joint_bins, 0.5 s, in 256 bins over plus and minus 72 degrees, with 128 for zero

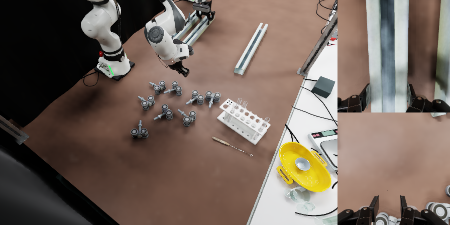R joints 9 -1 -7 -153 53 149 -120, 425 -451 106, 10 42 -90, 97 -23 1, 36. L joints -27 15 -26 -148 22 161 18, 250 170 28, 0 1 -100, -100 -1 0, 57. Camera 843 -1145 870, -36 46 -81, 84 54 -7

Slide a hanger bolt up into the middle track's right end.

107 157 115 159 140 102 102 114 128 128 128 128 128 128 128 95
